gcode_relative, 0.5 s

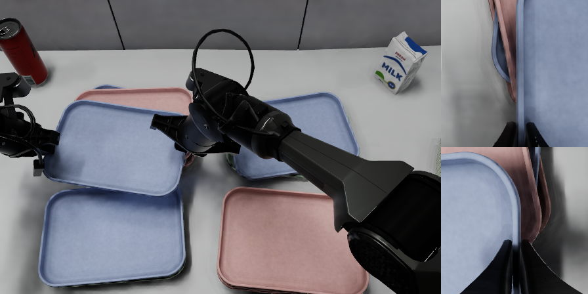R 388 52 91, 30 29 -91, -16 -92 -35, 5. L 381 292 97, 28 -28 -92, -16 -96 25, 4. Camera 16 -11 724, 50 1 -87, -1 -100 -1

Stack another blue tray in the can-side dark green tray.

T1 G91 G1 X-41.5 Y3.0 Z-1.3 A0.2 B0.2 C7.5 S0.0
T2 G91 G1 X-72.6 Y-1.2 Z-0.4 A-0.1 B0.0 C7.5 S0.0
